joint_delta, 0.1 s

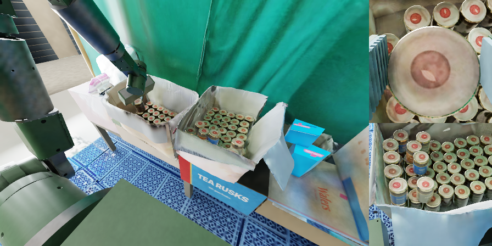R joints 45 40 -12 -99 145 56 -26, 478 -191 485, 23 80 -55, 96 -28 0, 86. L joints -77 94 98 -132 -108 30 -133, 530 531 254, 32 60 -74, 94 -30 16, 48. Torso joints 566. Base. Head 29 40. Camera 131 30 583, 67 37 -65, 46 -89 -3

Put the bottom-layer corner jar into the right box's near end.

R500500500500500500500499 L461494502465565451520455 E500500
